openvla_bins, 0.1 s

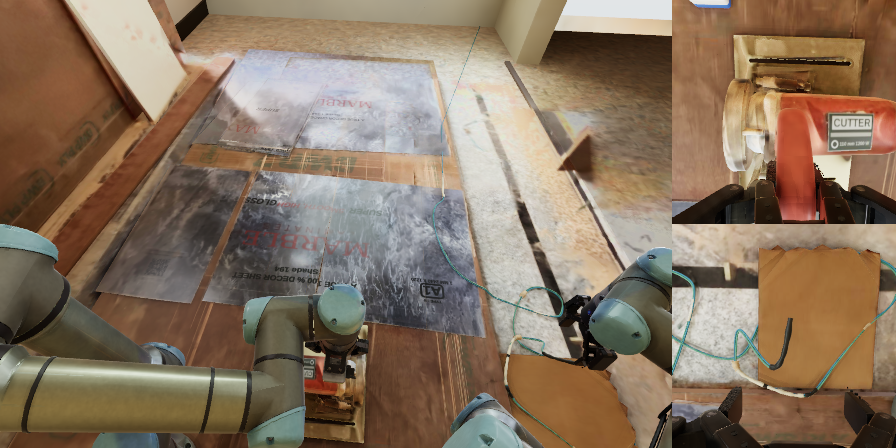R 538 277 800, -1 67 74, -9 74 -67, 88. L -1 297 808, -4 54 84, -100 -10 2, 30. Camera 974, 2 -67 -75

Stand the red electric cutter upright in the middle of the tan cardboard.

123 127 127 128 125 125 255 128 129 129 128 128 128 0
